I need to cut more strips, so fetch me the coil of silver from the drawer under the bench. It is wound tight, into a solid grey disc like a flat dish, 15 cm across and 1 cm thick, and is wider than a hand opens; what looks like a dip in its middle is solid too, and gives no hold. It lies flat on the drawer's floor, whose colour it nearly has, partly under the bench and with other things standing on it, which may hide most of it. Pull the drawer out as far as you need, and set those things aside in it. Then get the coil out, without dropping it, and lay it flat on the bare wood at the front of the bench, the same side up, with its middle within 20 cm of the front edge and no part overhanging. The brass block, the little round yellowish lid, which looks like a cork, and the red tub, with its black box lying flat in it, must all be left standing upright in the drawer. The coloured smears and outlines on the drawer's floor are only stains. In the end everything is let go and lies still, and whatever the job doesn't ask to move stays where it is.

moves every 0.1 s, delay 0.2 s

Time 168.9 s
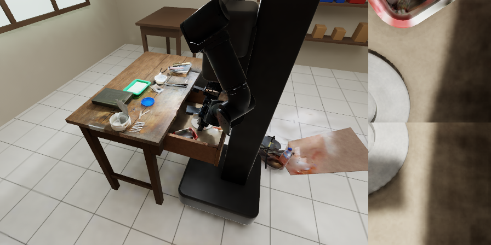C542 R528713501465592481520528594045e599600538 L522713471475591532520472594044e547606390

hold
hold
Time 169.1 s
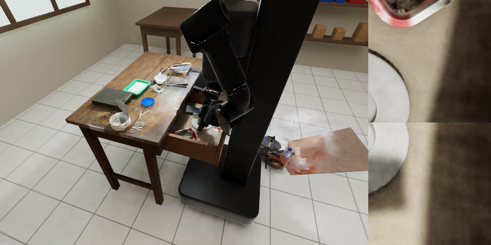C542 R528713501464591481520528594045e599600538 L522713471476591532520472594044e547606389

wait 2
R500499500 L500499501
R500498499
R499498496 L501498504
R500499493 L501499507
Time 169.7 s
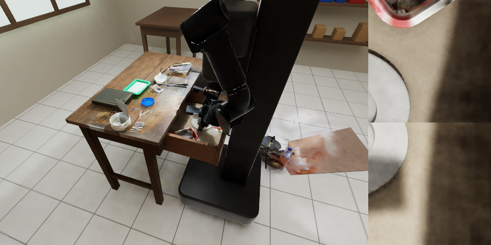C542 R528713501464591481520528594045e599600538 L522713471475591532520472594044e547606389

R499500491 L502499510
R499500491 L501499511e493505504
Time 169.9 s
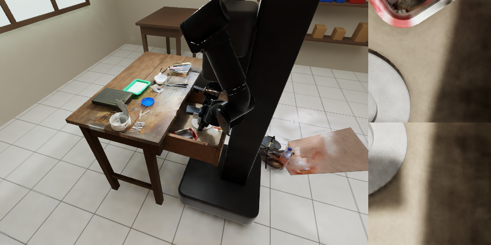C542 R528713500464591481520527594045e599600537 L522713472476592532520472594044e547607390

R498499490 L502498512e492505504
R499497488 L501496514
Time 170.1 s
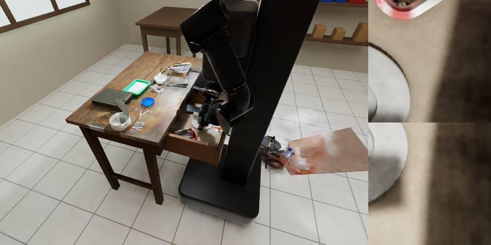C542 R527713498464591481520527594045e599601536 L523713473476592531519473594044e547607391

R499497488 L501496512
R499497489 L501496511
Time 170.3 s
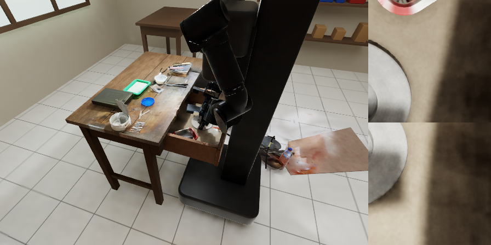C542 R527713498464592483520525595045e599601536 L522713474475592530520474595046e545608391

R499497489 L502495511
R499497489 L502495511
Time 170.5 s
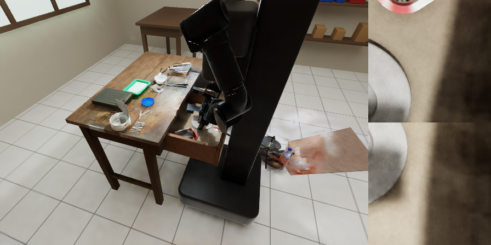C542 R527713498464592483521525595046e599601535 L522713474475592530520475595047e545608391

R500497489 L502495511
R500497489 L502495511
R499497489 L502495511
R499497489 L502495511
R500497489 L502495511
R500497489 L502495511
R500497489 L502495511
R500497489 L502495511
R500497489 L502495511
R498488488496499500500 L500486508505500499500
R497479486495499501500 L498477505507500499500
R495465483492500502500 L496463502510500499500
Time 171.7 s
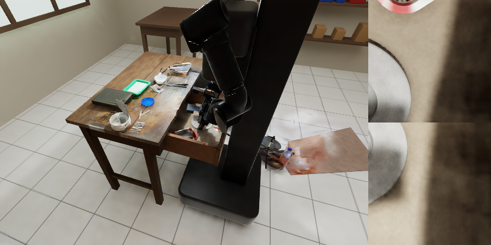C542 R527712498465592483520525595046e599601536 L522712474475592531520474595047e545608390

R496456481491500501500 L496454500513500498500
R494450481490501501500 L495448499515502497500
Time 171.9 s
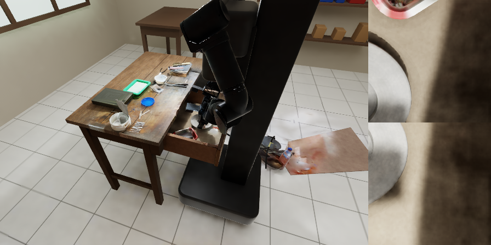C542 R525706497464591480520529594046e601599538 L521706472476591535519470593047e545605384

R494448480489502502500 L495445498515503497500
R496447481490502502500e518483498 L494444498514503498500
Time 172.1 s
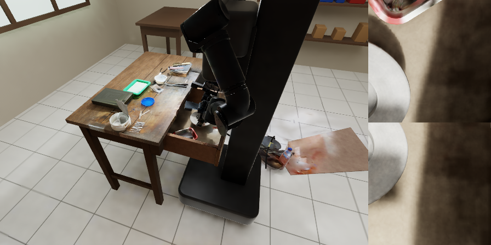C542 R524697495463590476520533592046e603596539 L519697470478588542519461590047e543601376

R498447481491502501500e518483495 L496444499513503497500
R497447481493503501500 L496445500509503498500
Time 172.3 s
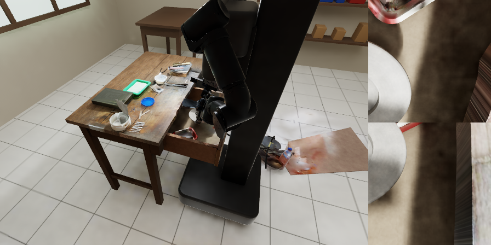C542 R522687493461588472521538590046e606593540 L518687468480584550520454586047e540596368

R497447482495502501500 L496445501505503499500e496479478
R493449484496502500500 L492447504503502499500e495483484
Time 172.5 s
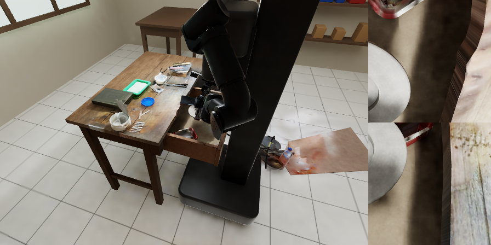C542 R521678491460587471523540589046e609590539 L516677466482582554521450584047e538592362

R487450486496502500500 L486448506503502499500
R472461493496502501500 L472460513504503500500
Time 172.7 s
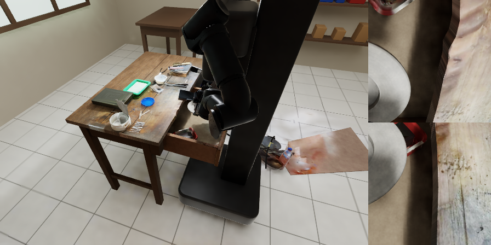C542 R520669490460587472524540588046e611589538 L515668465483583554522450584047e536588359

R461472500496502502500e480528477 L462472519504503501500
R451483505496502503500e469535479 L452482524504502502500
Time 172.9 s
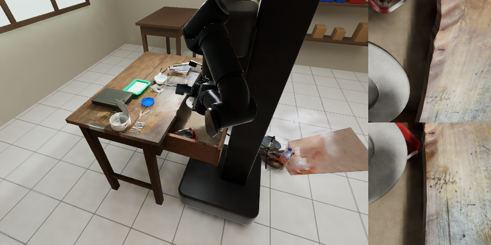C542 R517662490461588472526540588047e609591536 L510661466486583554523450584048e532588357

R448490508496503503500 L451489526504502501500
R448493509496502502500 L451492526504503500500
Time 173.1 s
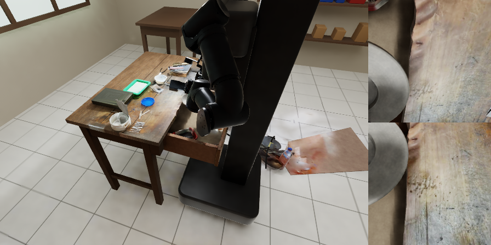C542 R509659493460587473528540587047e604597533 L501659468486583554525450583048e527591359

R449493508497502502500 L452493526504503501500e475527527
R448494509497502503500 L452493527504502501500e475526529
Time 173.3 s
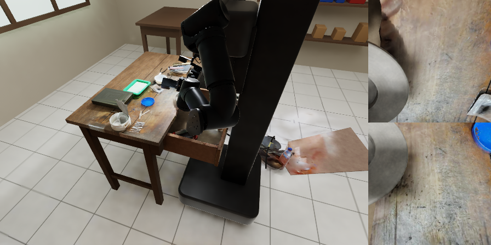C542 R500660496460587473530541586047e597603531 L492659472487583554526450583048e522597363

R450494509497501503500e454520515 L453493526504502500500
R453499507497501502500e458515520 L457497525504503500500
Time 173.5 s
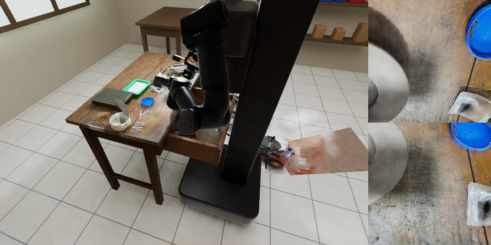C542 R490660500458587474531541586047e588608531 L482659476487583555527450582048e516601368

R458504505498500502500 L461503524503503500500
R476510500 L480509518503502500500
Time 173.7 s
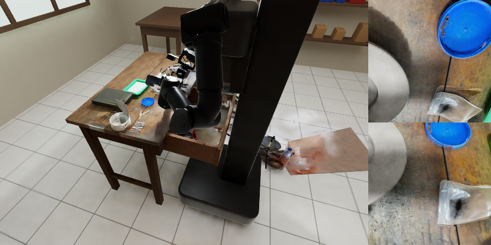C542 R481660504457587474533542585047e580612534 L472660479488582555529450581048e510605373

R490513494497499501500 L495511512503501500500
R500510492497499500500e500498511 L505509507503501498500
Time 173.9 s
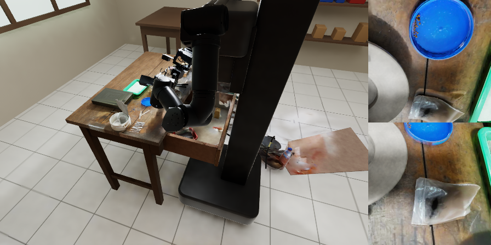C542 R475663506456586475533541585047e575613536 L466662482487582556530450581048e506606377

R501504494e501497513 L505503506503501498500
R503501497 L504500503503501499500
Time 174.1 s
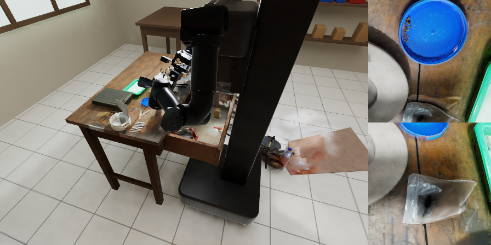C542 R475666506456586475534542584047e574613538 L466665482488582556530449581048e506607377

R504502500 L502501500
R505500504 L500500494
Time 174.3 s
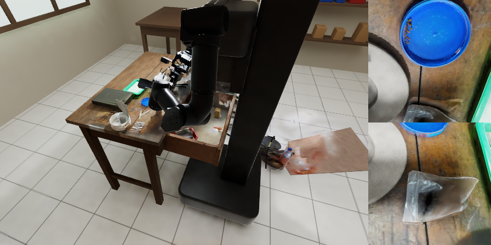C542 R475666506456586474533542584047e575612540 L466666482488582557530448580048e506607377

R505499510 L497498490
R503499509 L497498492
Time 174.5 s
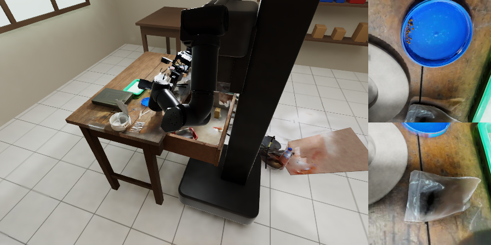C542 R476666506456585472532544584045e575612541 L466666481489581558530447579047e506606376

R502500504 L499499498
L502499501e504502503
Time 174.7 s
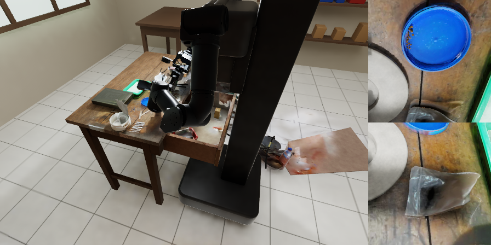C542 R476666508456586472532544584045e576611542 L465666479489581558530447580046e505605375

hold
hold
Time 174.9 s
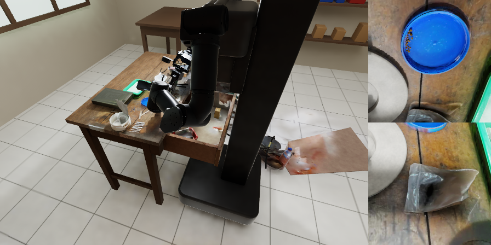C542 R476666508456586472532544584045e576611542 L466666479489581558530447580046e506605375

hold
hold
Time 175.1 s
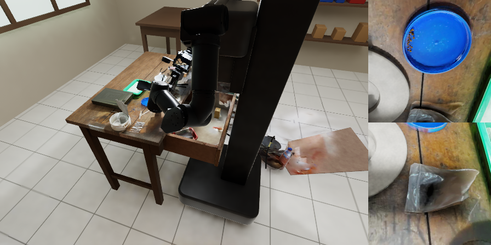C542 R476666508456586472532544584045e576611542 L466666479489581558530447579046e506605375

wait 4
R502494504 L498495496
R503489508 L497489492
R503475512499498497513 L494474488498502497513
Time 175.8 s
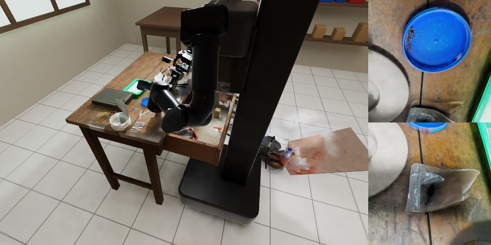C542 R477665508456585472532544584045e577611543 L466665479490580559530446579046e506605374

R503463513498496493513 L494462487497505494513
R496460515498496492527 L488458490497506494528
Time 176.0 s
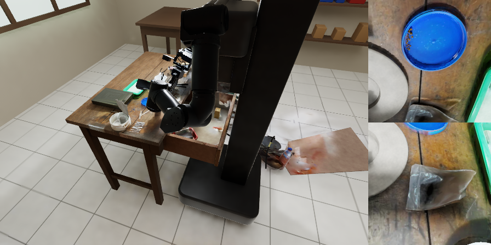C542 R479661510460586469532545584048e576611545 L467661477493582557529446579049e504604373

R494464514498495491520 L489462491496507492521
R495477509498495492526 L491474496496506493527
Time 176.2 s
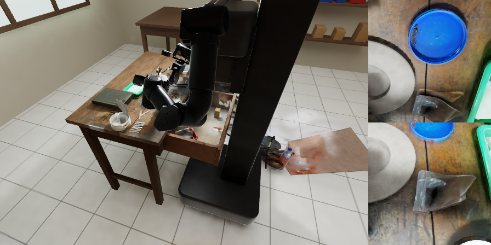C542 R480652512467588466533545583063e571611549 L465652475501583556529446579063e499602372

R494487505499496493517e475486537 L492485499496505494517
R497495501500497495510e485488526 L498494501498503496511
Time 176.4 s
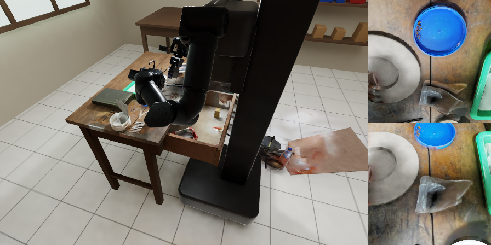C542 R479647514473589463532545583079e566609555 L464646474508584554530447579079e493600373

R498499504 L496499500
hold
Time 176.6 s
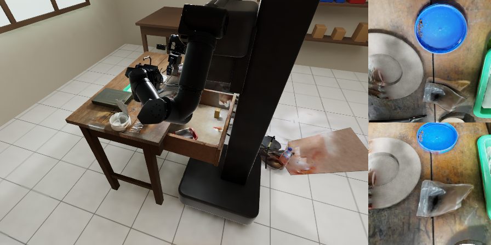C542 R479645514478590462532544584089e563607559 L463644474512584552530447579089e490600374

hold
hold
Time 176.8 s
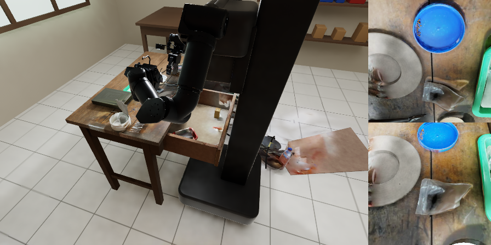C542 R478645514478590462532544584089e562607561 L463644474512585552530447579090e489600374

hold
hold
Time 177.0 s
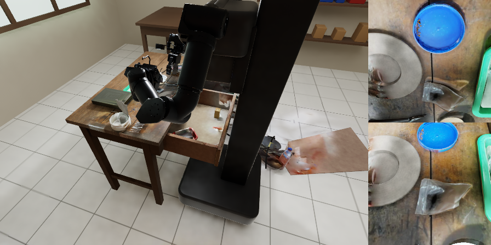C542 R479645514478590462532544584089e562607561 L463644474512585552530447579090e489600374

hold
hold
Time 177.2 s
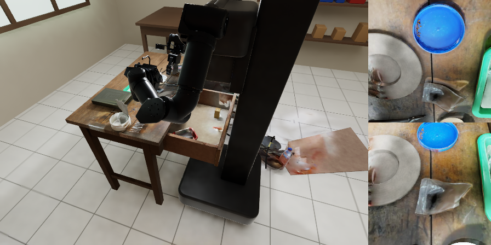C542 R478645514478590462532543584089e562607561 L463644474512585552530447579090e489600374

hold
hold
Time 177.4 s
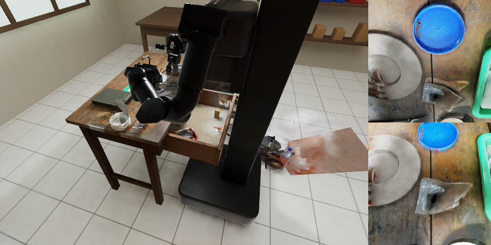C542 R478645514478590462532543584089e562607561 L463644474512585552530447579090e489600374

hold
hold
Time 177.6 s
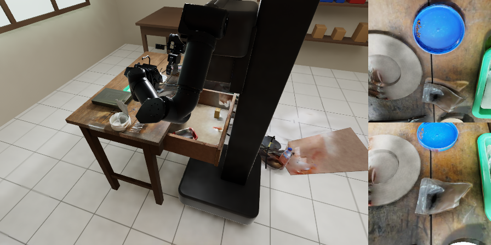C542 R478645514478590462532543584089e562607561 L463644474512585552530447579090e489599374

hold
hold
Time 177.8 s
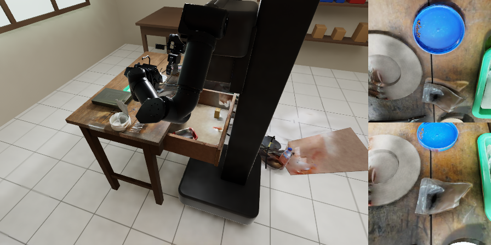C542 R478645514478590462532543584089e562607561 L463644474512585552530447579090e489599374

hold
hold
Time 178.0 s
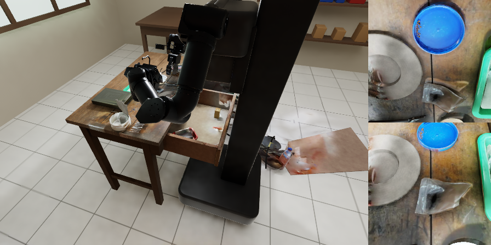C542 R478645514478590462532543584089e562607561 L463644474512585552530447579090e489599374

done
